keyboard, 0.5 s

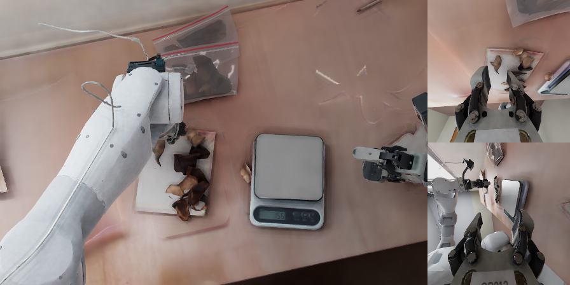R 256 1184 319, -89 36 27, 38 93 0, 68. L -100 1246 373, -1 100 4, 100 1 6, 35. Camera 1297, 0 96 28, 100 0 0

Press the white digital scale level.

L> d93 r18 s36 i1 e3 x1
